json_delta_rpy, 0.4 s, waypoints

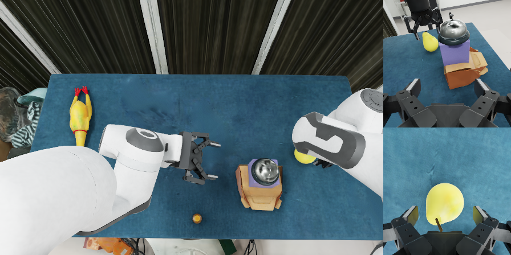R 490 -365 77, -2 1 -100, -96 -29 2, 85. L 419 -48 149, 1 -87 -50, -99 7 -13, 85. Camera 215 13 890, 38 2 -92, 4 -100 0

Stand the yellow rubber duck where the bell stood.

{"right": {"position": {"x": 0.8, "y": -1.1, "z": -23.0}, "rotation": {"roll": -0.3, "pitch": -1.2, "yaw": 0.2}, "grip": 1.00}, "left": {"position": {"x": 29.1, "y": 90.0, "z": 3.0}, "rotation": {"roll": 11.7, "pitch": -9.8, "yaw": -9.1}, "grip": 0.99}}
